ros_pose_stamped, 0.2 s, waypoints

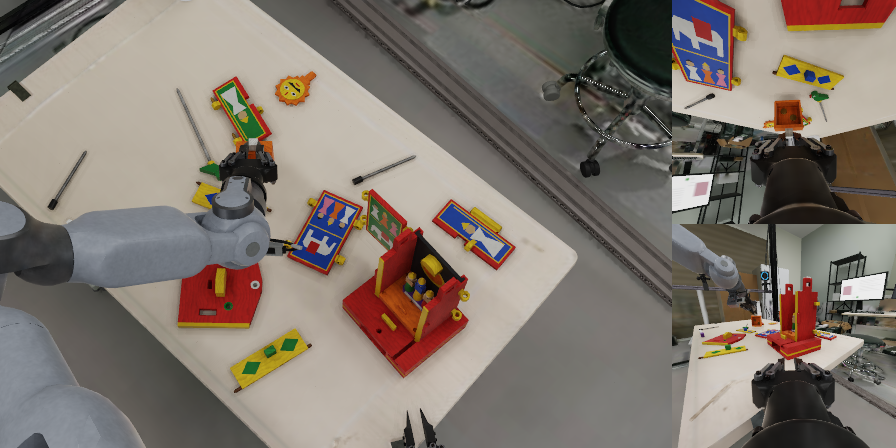R 378 114 43, 55 81 -21, 83 -56 -1, 20. L 484 621 100, 55 61 -57, -75 66 0, 16. Camera 106 -6 1335, 28 31 -91, 74 -67 0
right_pose: {position: {x: 0.3783, y: 0.1140, z: 0.0430}, orientation: {x: -0.687, y: -0.362, z: -0.555, w: 0.297}}
right_gripper: {position: 0.0200}
left_pose: {position: {x: 0.4844, y: 0.6213, z: 0.1003}, orientation: {x: -0.365, y: 0.807, z: 0.189, w: 0.423}}
left_gripper: {position: 0.0157}

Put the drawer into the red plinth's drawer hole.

right_pose: {position: {x: 0.3784, y: 0.1138, z: 0.0432}, orientation: {x: -0.687, y: -0.363, z: -0.555, w: 0.297}}
right_gripper: {position: 0.0189}
left_pose: {position: {x: 0.4900, y: 0.6172, z: 0.1143}, orientation: {x: -0.371, y: 0.791, z: 0.163, w: 0.459}}
left_gripper: {position: 0.0000}
